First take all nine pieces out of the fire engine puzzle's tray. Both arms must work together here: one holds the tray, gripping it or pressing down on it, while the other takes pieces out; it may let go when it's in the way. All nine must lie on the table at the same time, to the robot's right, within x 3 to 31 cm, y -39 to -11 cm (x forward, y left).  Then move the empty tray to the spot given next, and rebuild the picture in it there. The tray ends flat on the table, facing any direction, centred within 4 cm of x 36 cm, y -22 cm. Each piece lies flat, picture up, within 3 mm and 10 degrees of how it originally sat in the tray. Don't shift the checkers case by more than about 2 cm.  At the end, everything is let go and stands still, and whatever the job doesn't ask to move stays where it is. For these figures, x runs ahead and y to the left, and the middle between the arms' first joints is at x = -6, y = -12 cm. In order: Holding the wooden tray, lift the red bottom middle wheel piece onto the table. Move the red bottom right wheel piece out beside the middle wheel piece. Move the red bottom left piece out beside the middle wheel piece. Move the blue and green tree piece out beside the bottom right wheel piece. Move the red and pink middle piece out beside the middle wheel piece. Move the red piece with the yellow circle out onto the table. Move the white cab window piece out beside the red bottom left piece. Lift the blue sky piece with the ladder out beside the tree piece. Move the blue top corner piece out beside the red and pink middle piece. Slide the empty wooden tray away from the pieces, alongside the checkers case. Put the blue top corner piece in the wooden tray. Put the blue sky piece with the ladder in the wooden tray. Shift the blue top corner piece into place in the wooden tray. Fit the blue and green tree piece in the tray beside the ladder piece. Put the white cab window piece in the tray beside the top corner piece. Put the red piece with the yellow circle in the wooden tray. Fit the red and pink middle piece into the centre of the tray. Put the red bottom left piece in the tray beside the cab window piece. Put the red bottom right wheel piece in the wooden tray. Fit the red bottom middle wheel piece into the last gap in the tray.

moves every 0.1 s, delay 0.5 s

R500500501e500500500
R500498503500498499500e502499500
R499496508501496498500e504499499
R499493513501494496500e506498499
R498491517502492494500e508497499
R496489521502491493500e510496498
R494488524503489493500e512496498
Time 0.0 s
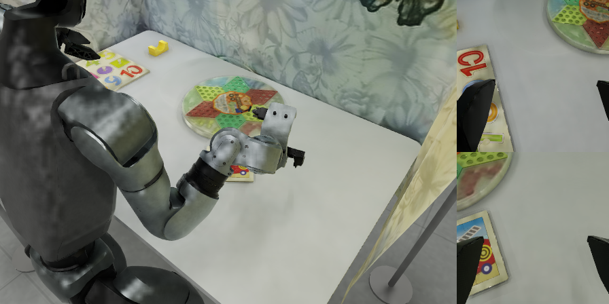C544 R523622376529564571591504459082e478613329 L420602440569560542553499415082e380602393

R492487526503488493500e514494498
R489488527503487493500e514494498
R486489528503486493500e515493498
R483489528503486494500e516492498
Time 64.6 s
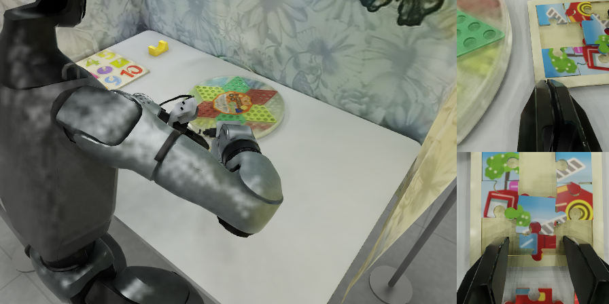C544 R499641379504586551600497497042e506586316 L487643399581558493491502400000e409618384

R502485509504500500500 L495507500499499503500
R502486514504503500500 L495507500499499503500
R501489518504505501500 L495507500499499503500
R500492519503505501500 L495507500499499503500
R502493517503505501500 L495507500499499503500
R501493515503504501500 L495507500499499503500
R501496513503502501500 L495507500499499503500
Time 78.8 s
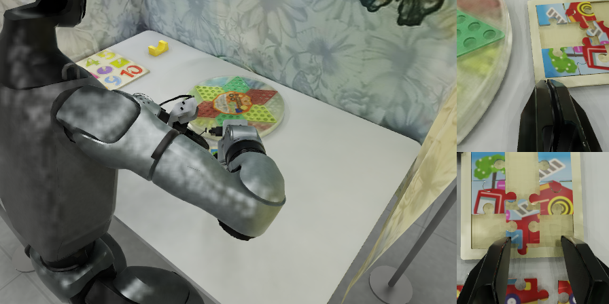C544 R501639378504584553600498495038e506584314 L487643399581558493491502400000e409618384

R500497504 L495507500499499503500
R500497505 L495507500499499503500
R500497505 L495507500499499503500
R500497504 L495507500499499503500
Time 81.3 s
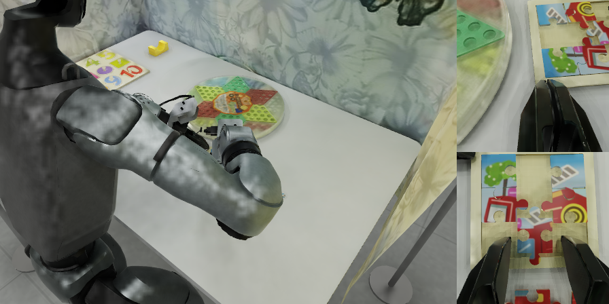C544 R499640380504584555600498495038e506586315 L487643399581558493491502400000e409618384

R500502498499500500485 L495507500499499503500
R499502498499500500492 L495507500499499503500
R499502498 L495507500499499503500
R499502498 L495507500499499503500
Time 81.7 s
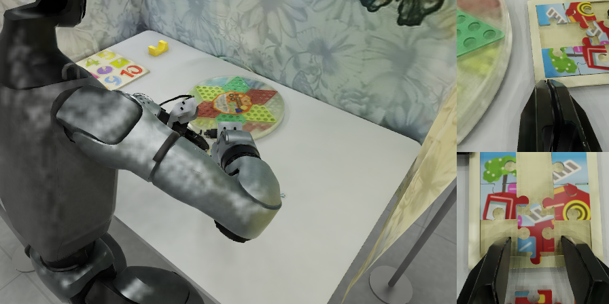C544 R499641379504583555600498495038e506587315 L487643399581558493491502400000e409618384

R499502498 L495507500499499503500
R499502498499499500506 L495507500499499503500
R499502498 L495507500499499503500
R499502498 L495507500499499503500
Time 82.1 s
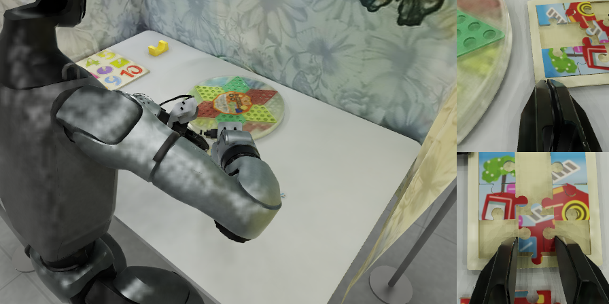C544 R499641379505583555600498495028e506587315 L487643399581558493491502400000e409618384

R499502498 L495507500499499503500
R500502498 L495507500499499503500
R499502498 L495507500499499503500
R499502498 L495507500499499503500
R499502498 L495507500499499503500
R500502498 L495507500499499503500
R499502498 L495507500499499503500
R499502498 L495507500499499503500
R500502498 L495507500499499503500
R500502498 L495507500499499503500
R500502498 L495507500499499503500
R500502498 L495507500499499503500
R500502498 L495507500499499503500
R500502498 L495507500499499503500
R500501499 L495507500499499503500
R501499500 L495507500499499503500
R501497500 L495507500499499503500
R501494500 L495507500499499503500
R500491500 L495507500499499503500
R500489501 L495507500
R500487494 L495507500499499503500
R500486486 L495507500499499503500
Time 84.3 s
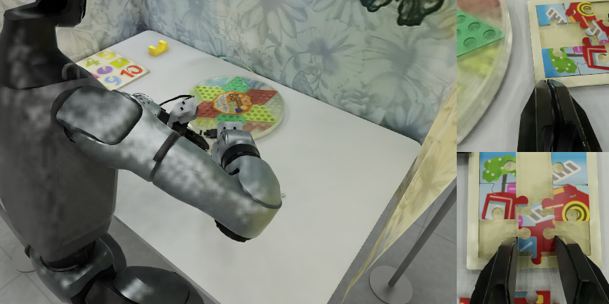C544 R499641379504584554600497496028e506586315 L487643399581558493491502400000e409618384

R499489475503501501500 L495507500499499503500
R496492471504500501500 L495507500499499503500
R497493477504500500500 L495507500499499503500
R499492480505499499500 L495507500499499503500
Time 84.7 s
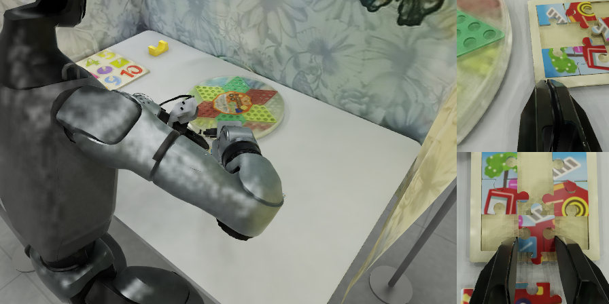C544 R499640377504585552600497496028e506584313 L487643399581558493491502400000e409618384

R499494474505499499500 L495507500499499503500
R499495476504499499500 L495507500499499503500
R499497487506498499500 L495507500499499503500
R499503491505498499500 L495507500499499503500
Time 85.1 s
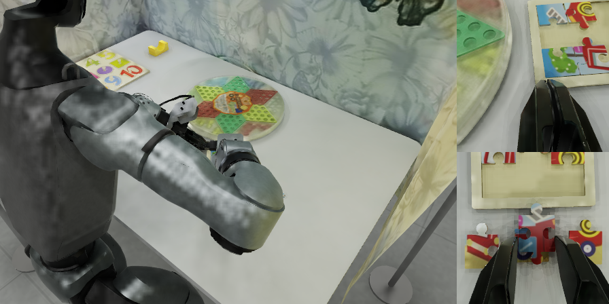C544 R499639364504586551600498495028e504576305 L487643399581558493491502400000e409618384

R501507493 L495507500499499503500
R501507497 L495507500499499503500
R500505500 L495507500499499503500
R500504499 L495507500499499503500
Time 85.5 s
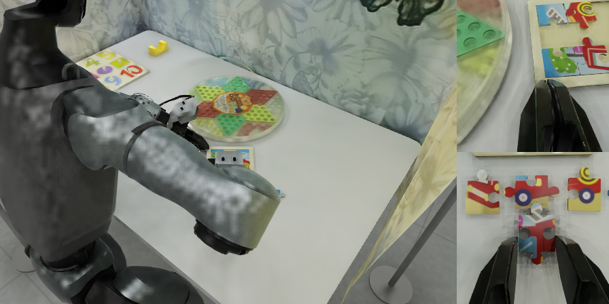C544 R498639354504585553600498495028e502568300 L487643399581558493491502400000e409618384

R500503499500501500514 L495507500499499503500
R500501499500501500511 L495507500499499503500
R500500499500500500505 L495507500499499503500
R500500500 L495507500499499503500
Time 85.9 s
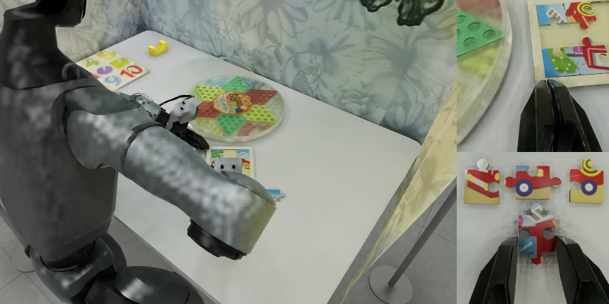C544 R498641353504584554600497496028e501569298 L487643399581558493491502400000e409618384

L495507500499499503500
L495507500499499503500
R500496499 L495507500499499503500
R499492499 L495507500499499503500
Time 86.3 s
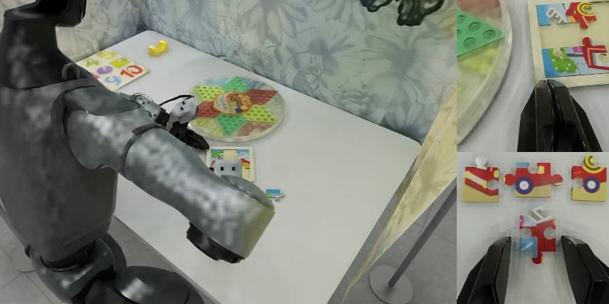C544 R498642352504584554600498496039e501569298 L487643399581558493491502400000e409618384

R501486509501501501506 L495507500
R503483520502502501506 L495507500499499503500
R506489530 L495507500499499503500
R507496534499501501500 L495507500499499503500
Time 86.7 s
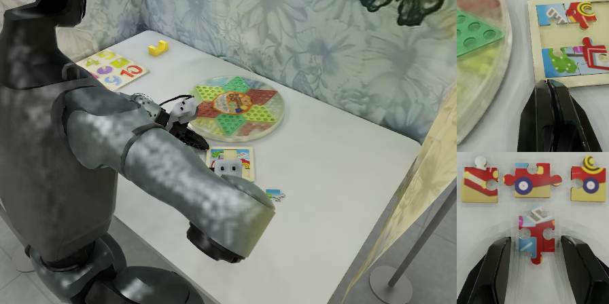C544 R499641352504584554600497496039e501569299 L487643399581558493491502400000e409618384

R506501526 L495507500499499503500
R508504522496501501500 L495507500499499503500
R508505527497501501500 L495507500499499503500
R507504525 L495507500499499503500
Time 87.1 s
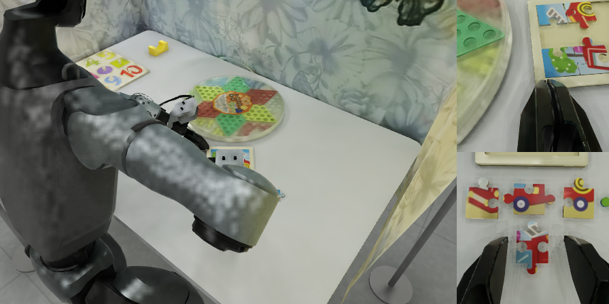C544 R500637359505583556600496497044e502569301 L487643399581558493491502400000e409618384

R508504519 L495507500499499503500
R507503518 L495507500499499503500
R506501520 L495507500499499503500
R505501516 L495507500499499503500
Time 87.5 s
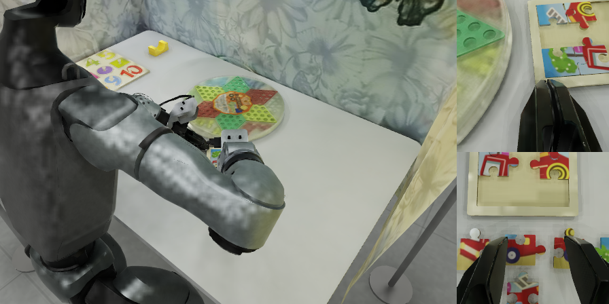C544 R502636373503583556600497498044e505578308 L487643399581558493491502400000e409618384

R505500514 L495507500499499503500
R503499509 L495507500499499503500
R503500508 L495507500499499503500
R503500509 L495507500499499503500
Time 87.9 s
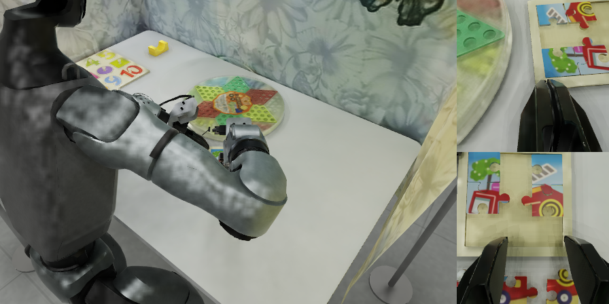C544 R504638379504584554600497498044e507583314 L487643399581558493491502400000e409618384

R504500511 L495507500499499503500
R505501510 L495507500499499503500
R504501510 L495507500499499503500
R504500509 L495507500499499503500
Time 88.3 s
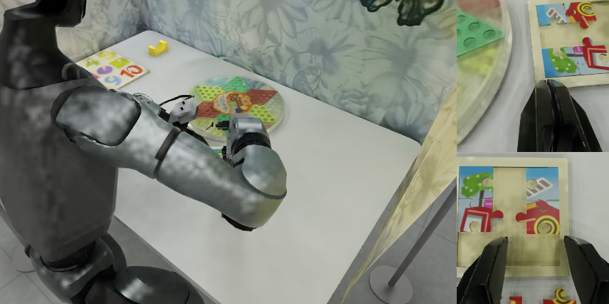C544 R505639382503585553600498497044e507585318 L487643399581558493491502400000e409618384

R503497507 L495507500499499503500
R502497505 L495507500499499503500
R502496504 L495507500499499503500
R502496504 L495507500499499503500
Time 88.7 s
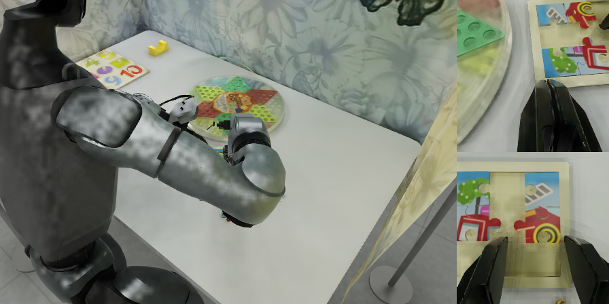C544 R505640384503585553600499497044e507586320 L487643399581558493491502400000e409618384

R502496504 L495507500499499503500
R502496504 L495507500499499503500
R502497504 L495507500499499503500
R501497504 L495507500499499503500
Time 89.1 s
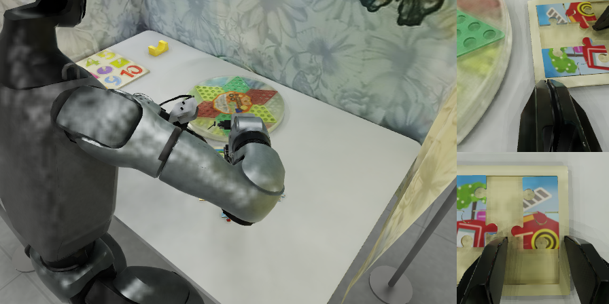C544 R506641385503585553600498497044e507587321 L487643399581558493491502400000e409618384

R501497504 L495507500499499503500
R501497504 L495507500499499503500
R501497503 L495507500499499503500
R501497503 L495507500499499503500
R500497503 L495507500499499503500
R500497503 L495507500499499503500
R500497503 L495507500499499503500
R500497503 L495507500499499503500
R500497503 L495507500499499503500
R500498503 L495507500499499503500
R500498503 L495507500499499503500
R500498503 L495507500499499503500
R501497502 L495507500499499503500
R501497502 L495507500499499503500
R500498502 L495507500499499503500
R501498502 L495507500499499503500
R500498502 L495507500499499503500
R501500502 L495507500499499503500
R501502502 L495507500499499503500
R501504500 L495507500499499503500
R499506496 L495507500499499503500
R499504496 L495507500499499503500
R499504495 L495507500499499503500
R496505495 L495507500499499503500
R493505495 L495507500499499503500
R492505495 L495507500499499503500
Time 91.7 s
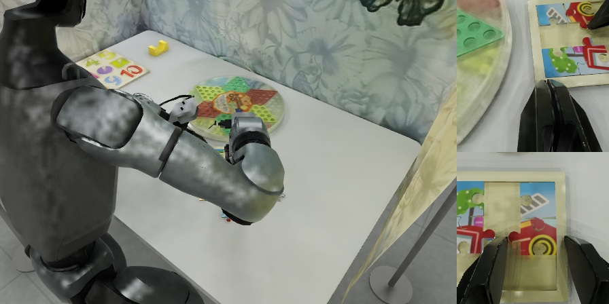C544 R506641386504583555600498497044e507587321 L487643399581558493491502400000e409618384

R490505495 L495507500499499503500
R490505495 L495507500499499503500
R489504496498499503500 L495507500499499503500
R491505496498499503494 L495507500499499503500
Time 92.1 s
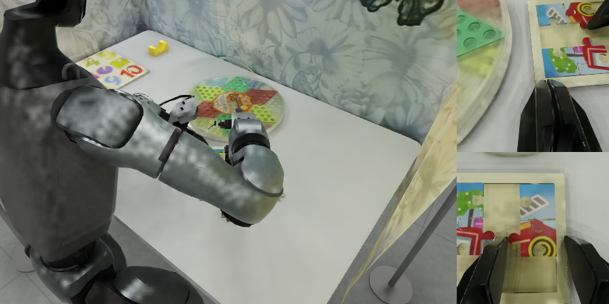C544 R506641386505583556600496496044e507588321 L487643399581558494491502400000e409618384

R493506495498499503494 L495507500499499503500
R494506496498499503491 L495507500499499503500
R494505496498500503494 L495507500499499503500
R495505495 L495507500499499503500
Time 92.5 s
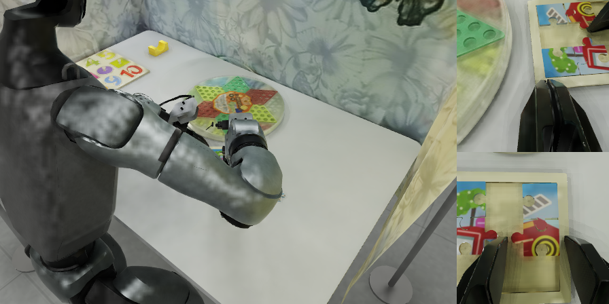C544 R505641386506583556600495496043e507588320 L487643399581558494491502400000e409618384

R497504496 L495507500499499503500
R496504496 L495507500499499503500
R496504496 L495507500499499503500
R497504496 L495507500499499503500
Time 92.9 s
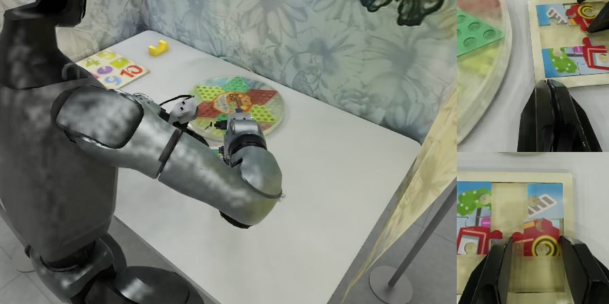C544 R504641386505583555600496497034e507588320 L487643399581558494491502400000e409618384

R497504496 L495507500499499503500
R496504496499500502490 L495507500499499503500
R497504496499500502490 L495507500499499503500
R498504496499500501494 L495507500499499503500
R498504495 L495507500499499503500
R498504495 L495507500499499503500
R497504495 L495507500499499503500
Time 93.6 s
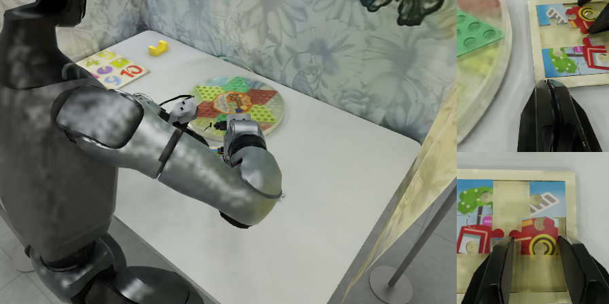C544 R504641386504583556600497497029e506588320 L487643399581558494491502400000e409618384

R498504495498500501506 L495507500499499503500
R498504495 L495507500499499503500
R498504495 L495507500499499503500
R498504495 L495507500499499503500
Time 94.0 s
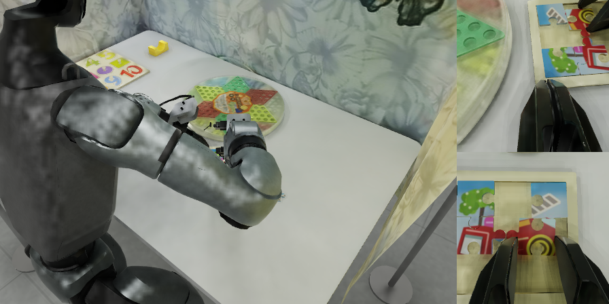C544 R504641386504583556600497497028e506588320 L487643399581558494491502400000e409618384

R498504495 L495507500499499503500
R498504496 L495507500
R498504496 L495507500499499503500
R498504496 L495507500499499503500
R498504496 L495507500499499503500
R498504496 L495507500499499503500
R498503496 L495507500499499503500
R498503496 L495507500499499503500
R498503497 L495507500499499503500
R498503497 L495507500499499503500
R499503496 L495507500499499503500
R500501498 L495507500499499503500
R501500499 L495507500499499503500
R501497500 L495507500499499503500
R501495500 L495507500499499503500
R501492500 L495507500499499503500
R501490500 L495507500499499503500
R503487493 L495507500499499503500
R505484487 L495507500499499503500
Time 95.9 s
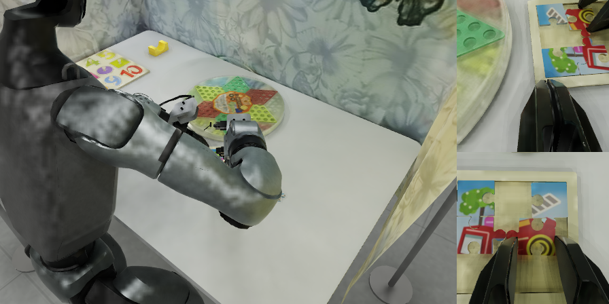C544 R504641386503583555600497498028e507588320 L487643399581558494491502400000e409618384

R507486478504501499500 L495507500499499503500
R506489474504500500500 L495507500499499503500
R506491482505500500500 L495507500499499503500
R507490483506499499500 L495507500499499503500
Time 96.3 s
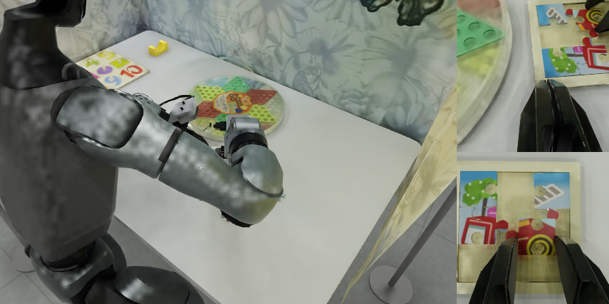C544 R504641383503585552600498498028e507586318 L487643399581558494491502400000e409618384

R509491478505499498500 L495507500499499503500
R509492482504499497500 L495507500499499503500
R508491484506499498500 L495507500499499503500
R509492477505499498500 L495507500499499503500
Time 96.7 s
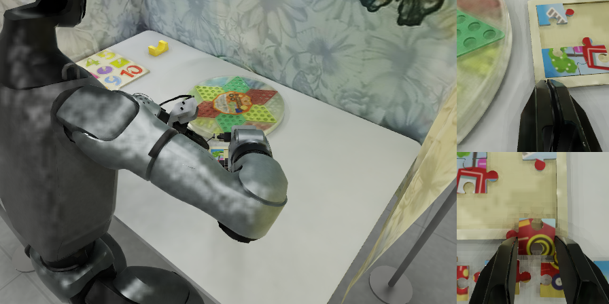C544 R506639371503586551600500496028e506580310 L487643399581558494491502400000e409618384

R510492480504499497500 L495507500499499503500
R510496491505499497500 L495507500499499503500
R508503493505499498500 L495507500499499503500
R507506493503500498500 L495507500499499503500
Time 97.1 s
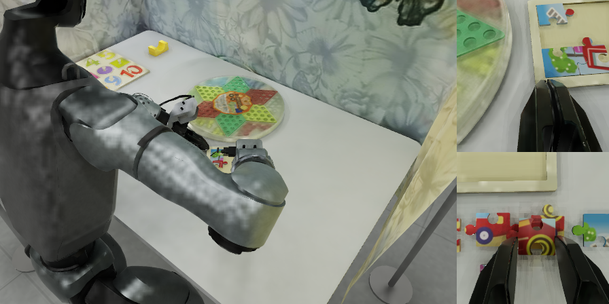C544 R507639361502586552600500495028e504573303 L487643399581558494491502400000e409618384

R504506498 L495507500499499503500
R502504501 L495507500499499503500
R502503501 L495507500499499503500
R502500501500499498514 L495507500499499503500
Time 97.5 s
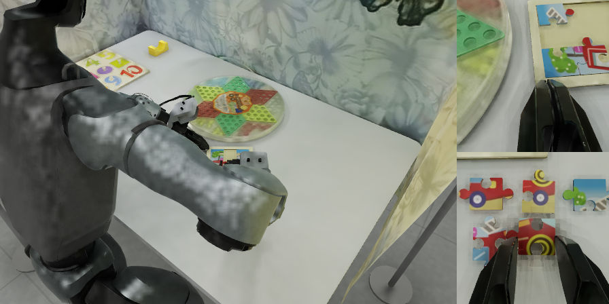C544 R510639353503585553600499495028e502568300 L487643399581558494491502400000e409618384

R502499502501499498511 L495507500499499503500
R502499501501499499505 L495507500499499503500
R502499501 L495507500499499503500
R502499501 L495507500499499503500
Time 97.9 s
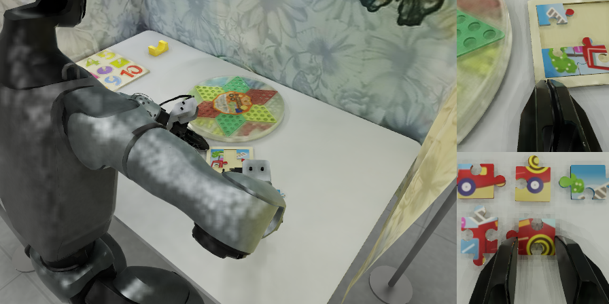C544 R510642352504584554600499495028e502569299 L487643399581558494491502400000e409618384

R502499501 L495507500499499503500
R502495501 L495507500499499503500
R501491501 L495507500499499503500
R497485510501500499506 L495507500499499503500
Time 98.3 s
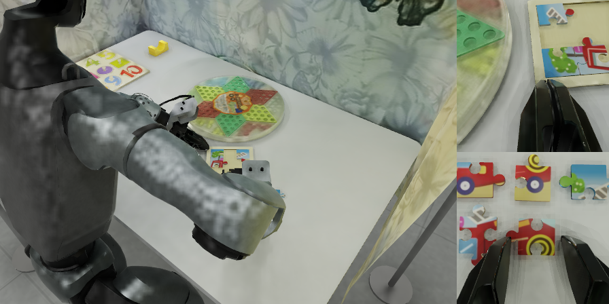C544 R510642352503584554600499496038e502570299 L487643399581558494491502400000e409618384

R493481520502501499506 L495507500499499503500
R487487529 L495507500499499503500
R483493534 L495507500499499503500
R483498532 L495507500499499503500
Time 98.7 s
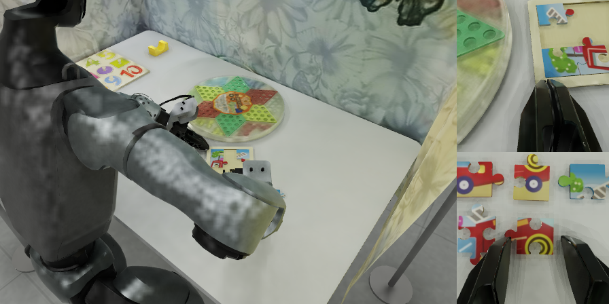C544 R511641352503585553600498496038e502569300 L487643399581558494491502400000e409618384

R482501528498499500500 L495507500499499503500
R481502529 L495507500499499503500
R482501528 L495507500499499503500
R484501524 L495507500499499503500
